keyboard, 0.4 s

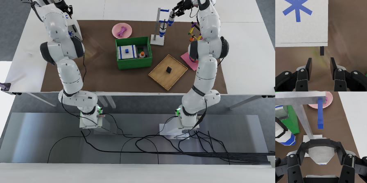R 300 908 1041, -74 67 8, 15 4 99, 62. L -544 901 968, 2 100 4, 95 -3 30, 38. Camera 1193, 1 93 36, 100 -1 0

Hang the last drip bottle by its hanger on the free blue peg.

R> w1 x40 L> f11 x1
